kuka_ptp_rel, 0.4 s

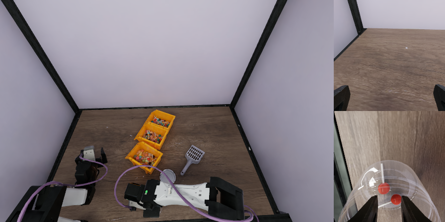R joints 73 104 72 -53 0 -15, 98 18 44, 2 5 -100, 100 -5 1, 24. L joints -4 89 13 62 -16 -2, 361 331 97, 95 21 -23, 20 -98 -5, 87. Camera -55 -30 873, 66 -5 -75, -5 -100 1

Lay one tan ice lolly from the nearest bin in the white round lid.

R: PTP_REL {A1 -0.91, A2 -1.93, A3 12.39, A4 -14.14, A5 -0.16, A6 -1.41}
R: GRIP(24.2)
L: GRIP(87.6)
